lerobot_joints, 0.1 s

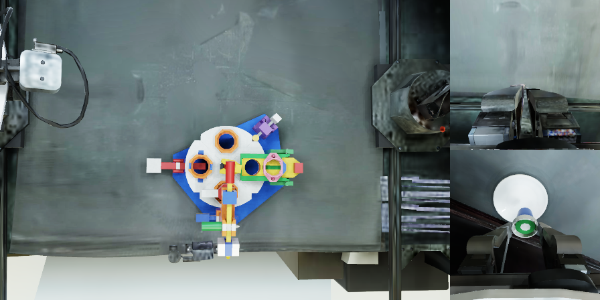R joints -55 12 17 -1 45 6, 354 -215 78, 23 14 -96, -51 86 0, 38. L joints -3 -36 32 0 89 -5, -8 289 240, 0 -8 -100, -100 -2 0, 0. Camera -122 0 852, 3 -6 -100, 0 -100 6
{"right_j1.pos": -54.8, "right_j2.pos": 12.4, "right_j3.pos": 16.8, "right_j4.pos": -1.0, "right_j5.pos": 44.8, "right_j6.pos": 6.4, "right_grip.pos": 60, "left_j1.pos": -3.0, "left_j2.pos": -36.0, "left_j3.pos": 32.1, "left_j4.pos": 0.1, "left_j5.pos": 88.7, "left_j6.pos": -4.6, "left_grip.pos": 0}

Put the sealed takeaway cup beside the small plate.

{"right_j1.pos": -55.8, "right_j2.pos": 13.0, "right_j3.pos": 18.0, "right_j4.pos": -1.1, "right_j5.pos": 43.7, "right_j6.pos": 6.4, "right_grip.pos": 1, "left_j1.pos": -3.0, "left_j2.pos": -36.0, "left_j3.pos": 32.1, "left_j4.pos": 0.1, "left_j5.pos": 88.7, "left_j6.pos": -4.6, "left_grip.pos": 0}
